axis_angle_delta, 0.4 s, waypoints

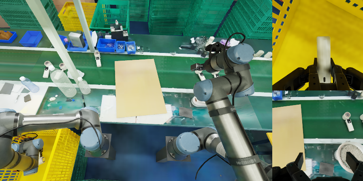R 371 -336 421, 49 2 -87, 2 -100 -1, 88. L -33 842 -266, 8 4 -100, 46 -89 0, 26. Camera -156 34 1023, 52 0 -85, 4 -100 3

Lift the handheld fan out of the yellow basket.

left position: -0.1 0.1 16.5; rotation: 0.77 0.29 0.56 0.1; gripper: 0.0
